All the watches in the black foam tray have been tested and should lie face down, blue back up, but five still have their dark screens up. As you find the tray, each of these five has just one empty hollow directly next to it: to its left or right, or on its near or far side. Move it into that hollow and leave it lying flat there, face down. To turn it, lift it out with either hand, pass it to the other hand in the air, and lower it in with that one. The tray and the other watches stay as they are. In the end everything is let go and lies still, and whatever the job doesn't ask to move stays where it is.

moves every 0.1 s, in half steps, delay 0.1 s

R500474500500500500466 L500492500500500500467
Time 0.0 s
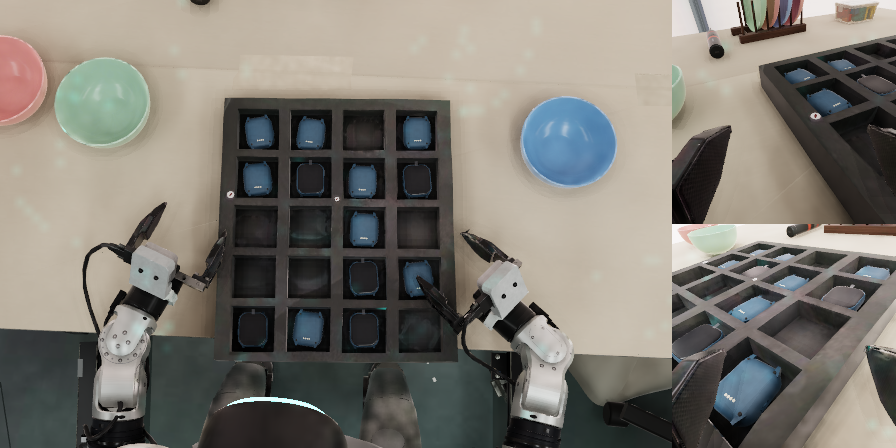C577 R536728293432520570573511567082e554714216 L458723305543517589590505456082e437719218

R500450500500500500466 L500484500500500500467
R496436501499490493481 L504468499506504503480
R494440503497480483500 L507458499511506506500
R493460504497472475500 L513460496520510511500
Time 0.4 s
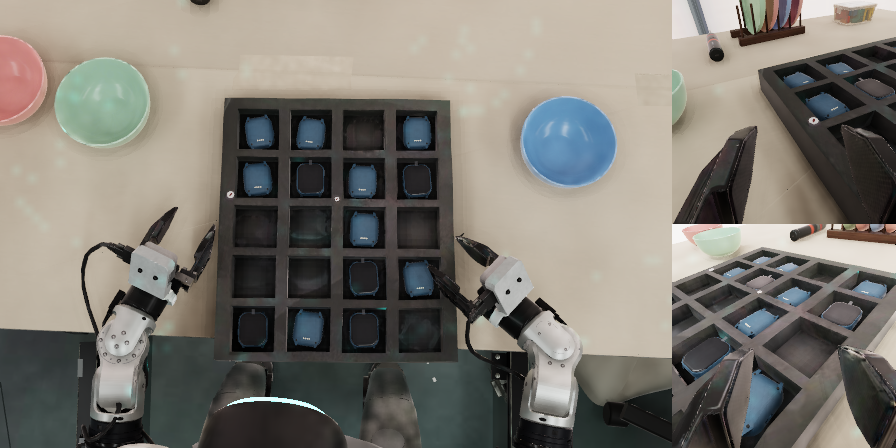C577 R536719293430526566570507571049e558710218 L458720305544516589589508455050e437719218

R490476504497470472500 L517468494523514514500
R492492506497468469500 L520474492527516518500
R496500507496470467500 L518484490524516518500
R499504507499470467500 L518488490524516518500
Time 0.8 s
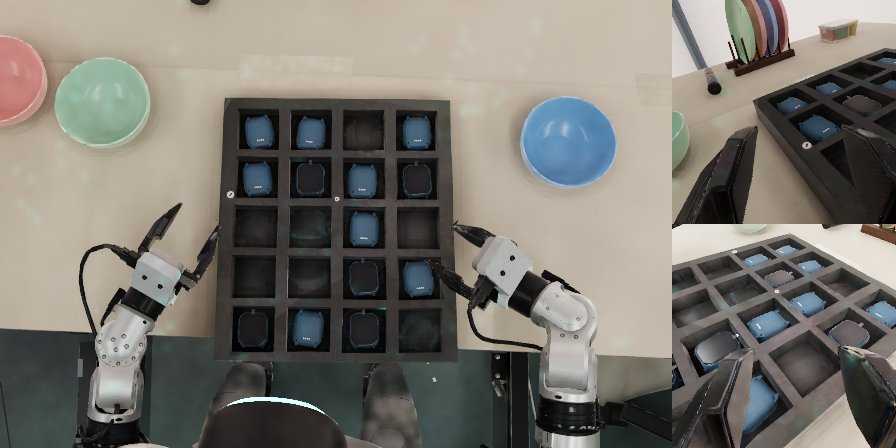C577 R534715294424537553556497583049e564704224 L461715304549508587584520450049e436718218

R497504508501468467500 L520490492524516518500
R500504511504468467500 L520492492525516520500
R500504511504468467500 L520492492525516520500
R503506511504468467500 L520490492527518518500
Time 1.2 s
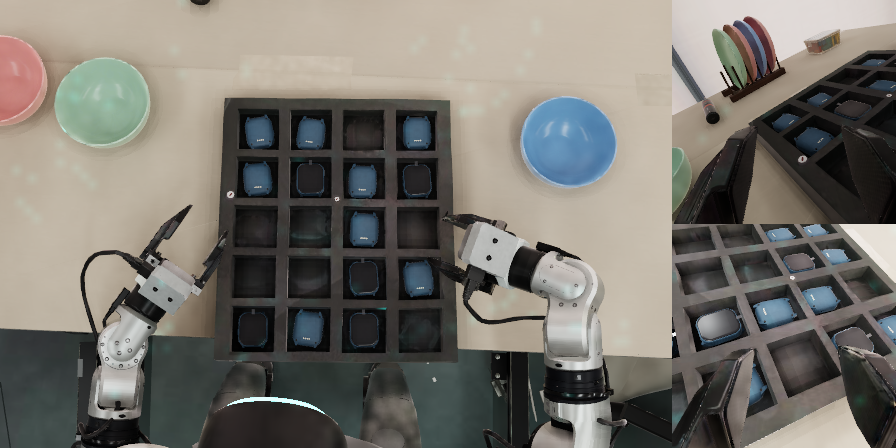C577 R533715296423553536533486593049e566699233 L465713302558501582575538446049e435718218

R503506511506468466500 L520490492525518517500
R504508513507468467500 L518492490525516517500
R504508513507468467500 L518492490525516517500
R503506514509468469500e496468538 L520492489525516517500
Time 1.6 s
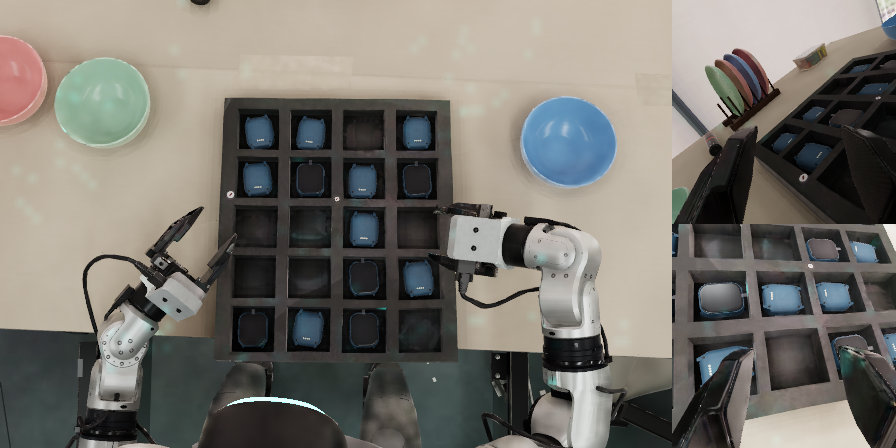C577 R532716297428565524512478597049e565695240 L468712301565495576567552446049e434718220

R503506514509468469500e496466538 L520494492524516518500
R503508514509466469500 L520494492525516520500
R501508516510466470500 L518496490525516520500
R503506517513466470500 L518496490525516517500
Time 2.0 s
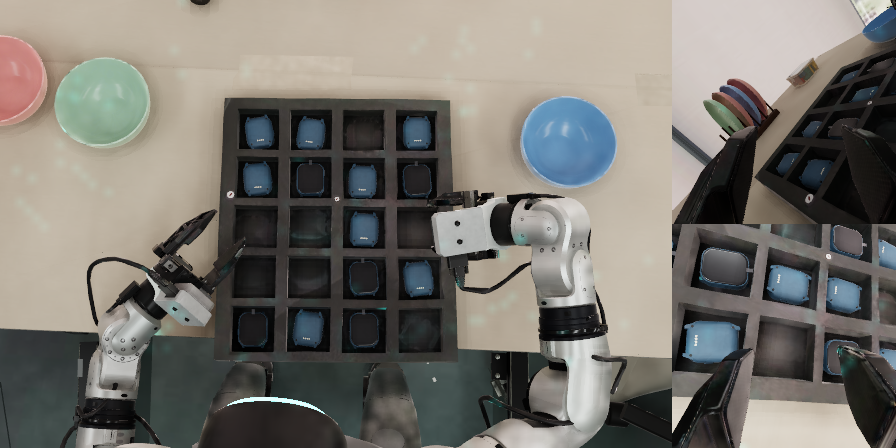C577 R531717300438578512483473595049e563690248 L472710299574491567553568450049e434718224

R504504518513468470500e486470534 L518496490525516517500
R504504518513466470500e486466534 L517494492525516517500
R503506517513466470500 L517496492525516517500
R500506517513466473500 L517496492524516516500
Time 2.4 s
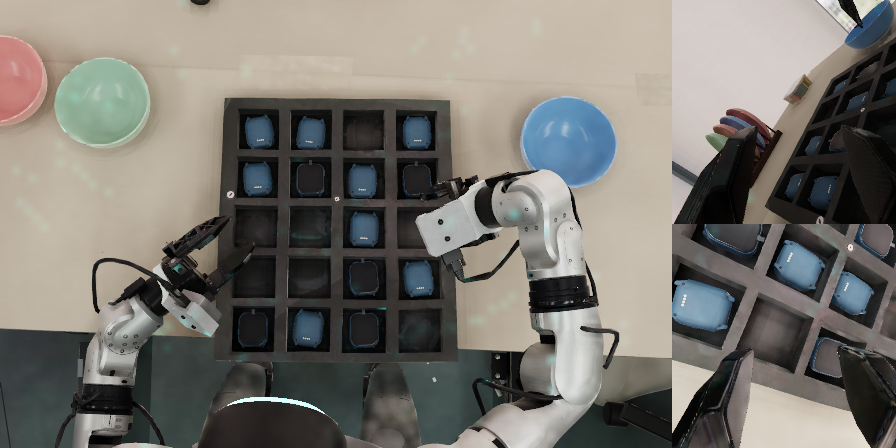C577 R531719302451587506458471586049e560686255 L476709297581489557541581457049e433718228

R503504520514466472500 L517496492524514516500
R503502523516466473500 L514496492524514516500
R504502524516466473500e475468528 L516496493525514517500
R506502523516464473500e475466528 L516494493525514517500
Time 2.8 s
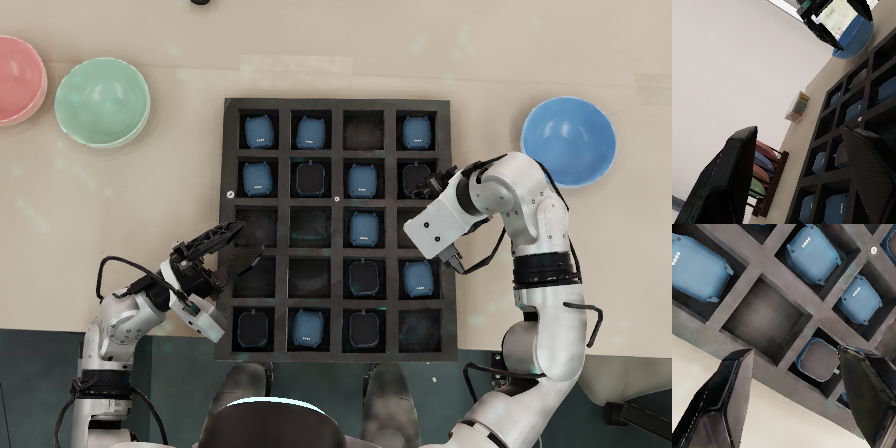C577 R531720305464593504438473574049e556684260 L479709295587489549530589465049e433718231

R504504521516464473500 L516494493525514517500
R503508520516464476500 L513494493525514517500
R503504523517464475500 L511494494525514517500
R503502525518464476500 L511494494524514516500
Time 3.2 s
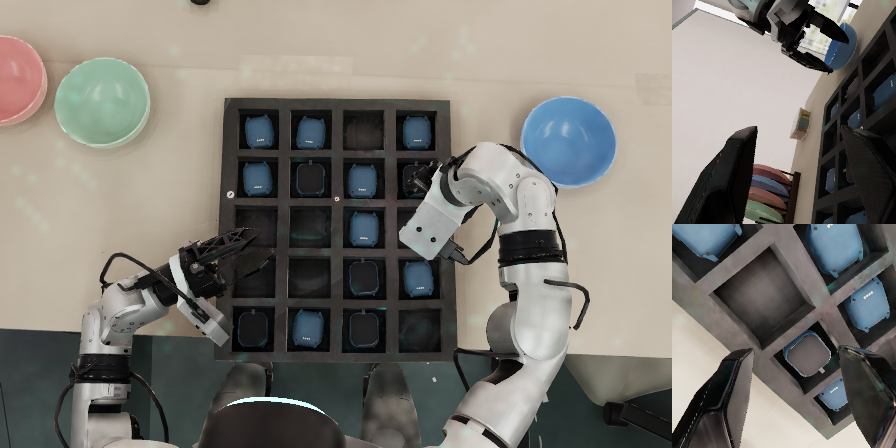C577 R531722308477597505419478555049e550680264 L483708293592492538518596477049e433717236

R503502525518464476500 L513494496524514516500
R506504525518464476500 L513494496523512514500
R507504524517464475500 L510496496523512514500
R507506524517464475500 L507494499520510511500
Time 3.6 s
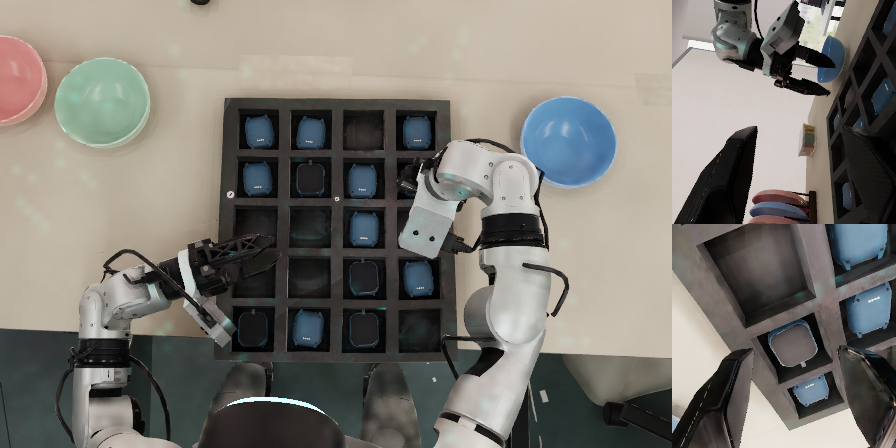C577 R530724312488599512407485532049e544677268 L486708291596497529506599490049e434716241

R508508523516466476500 L506494500516508507500
R510504518513478482500 L501494501508502503500
R508504514509484486500 L499494504
R503502514508486492500 L499490504504500499500
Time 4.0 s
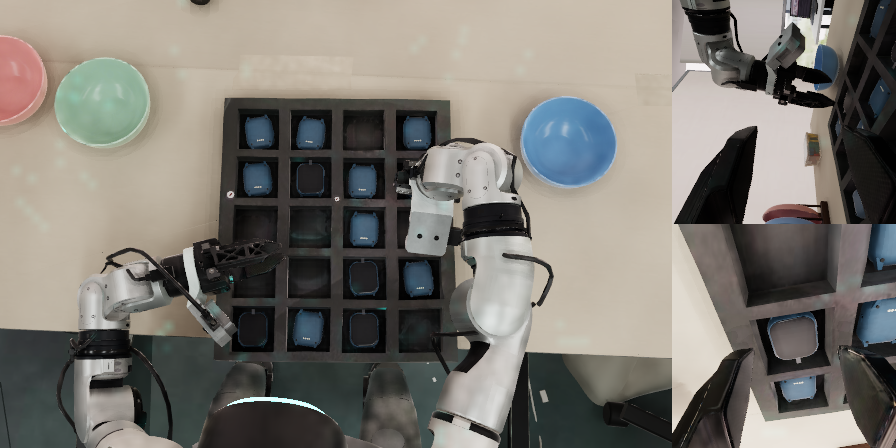C577 R530727314496598517401494513049e540675269 L487708290597500524500600497049e434715243

R506504514508486489500 L499490504e487490504
R503502517510488490500 L499490504e487490504
R501502518511488492500 L500492506503500500500
R501500516510490493500 L501492504
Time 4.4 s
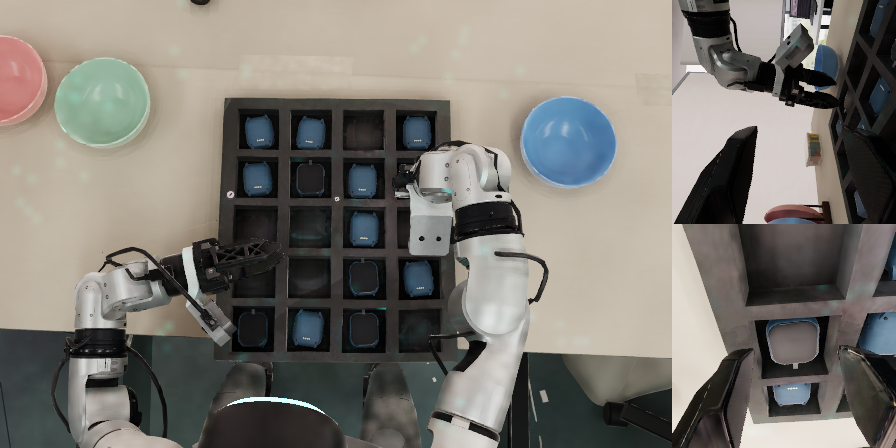C577 R531729315499598520400498504049e540675270 L487708290597500523500600498049e433715243

R501496513507494496500 L500494503
R504492510504500496500
R504490510
R501488510
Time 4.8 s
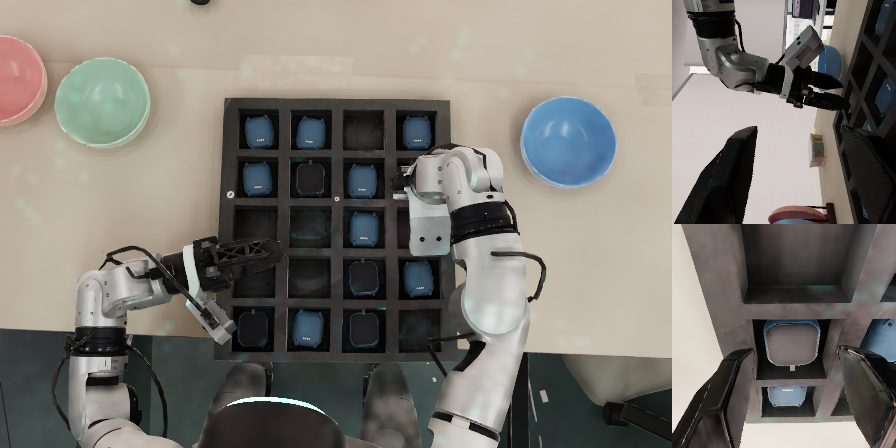C577 R530730316500598521400500500049e540676270 L487707291597499523501600500049e433714244

R504488510
R501490507
R501494504
R501496504
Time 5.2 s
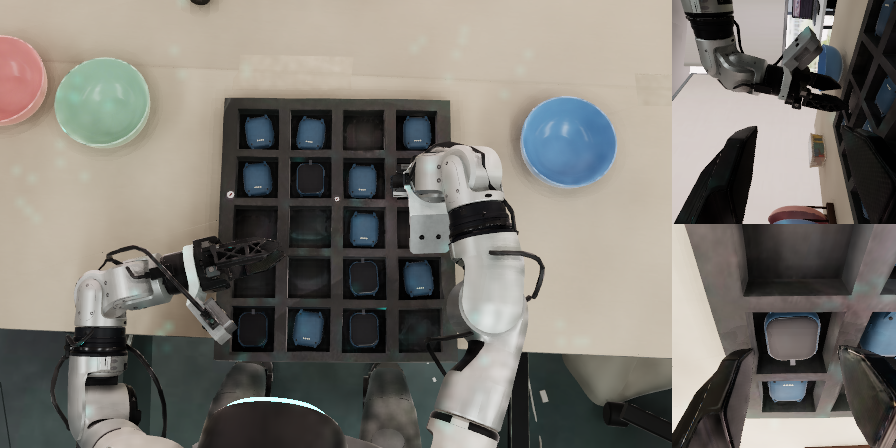C577 R530730317500598522400500500049e539675270 L487707291597499523501600500049e433714244

R500496503
hold
hold
hold
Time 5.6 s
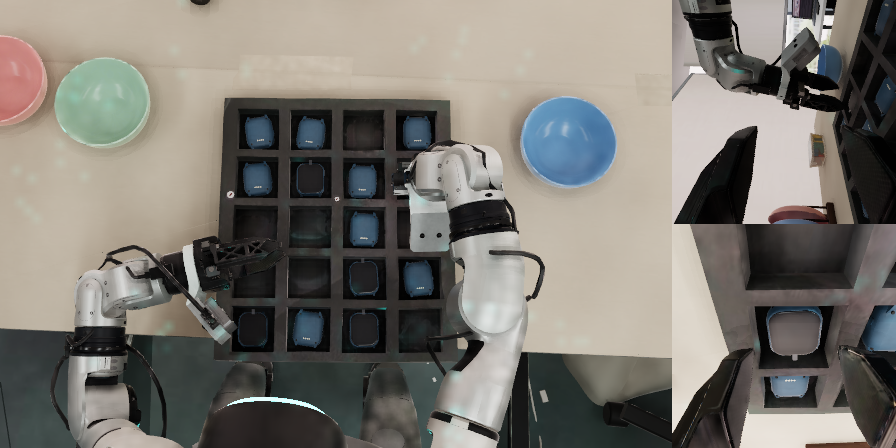C577 R531729317501597523400501501049e539675270 L487707291597499523501600500049e433714244

R499506499500498500494
R499512499501496501494
R501514499
R503514497
R501516499
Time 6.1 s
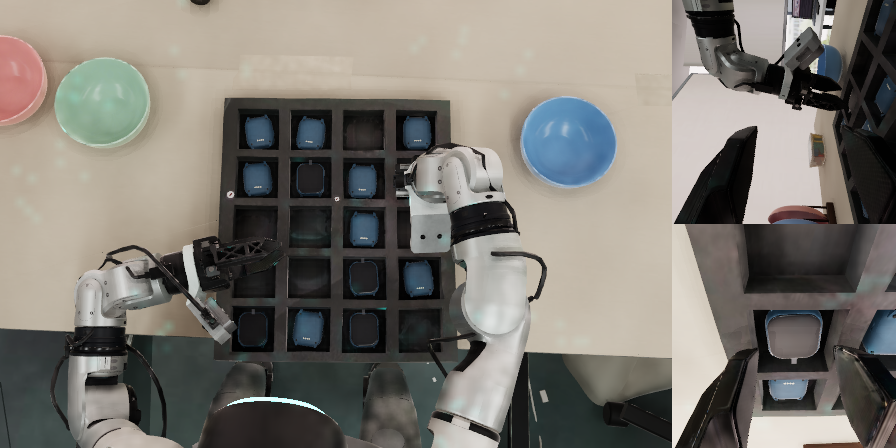C577 R531730317500597524400500500043e540676270 L487707291597499523501600500049e433714244

R501520499
R503516497
R503516497
R503518497
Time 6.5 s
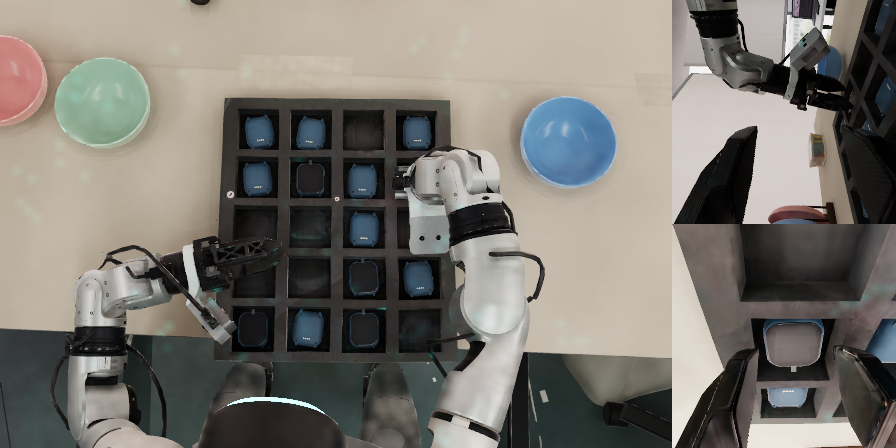C577 R531732317500597524400500499043e540677270 L487707291597499523501600500049e433714244

R503514497
R500510497
R500506497
R500506497
